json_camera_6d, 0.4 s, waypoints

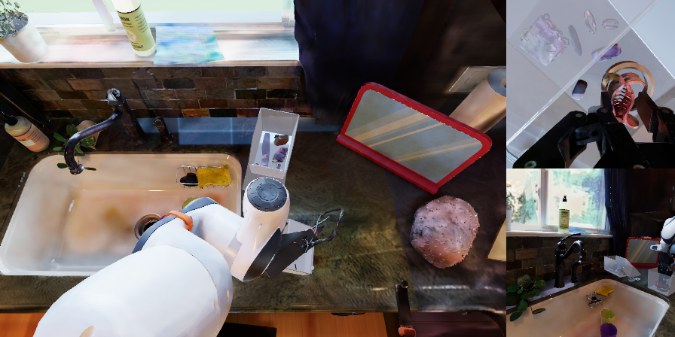R 27 204 793, 1 47 88, -82 51 -26, 32. Camera 850, -1 -47 -88
{"arm": {"position": [0.027, 0.204, 0.793], "rotation": [0.578, 0.719, -0.387, -0.816, 0.515, -0.263], "gripper": 0.032}}

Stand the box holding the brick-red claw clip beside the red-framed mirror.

{"arm": {"position": [0.028, 0.175, 0.715], "rotation": [0.670, 0.654, -0.350, -0.742, 0.601, -0.298], "gripper": 0.032}}
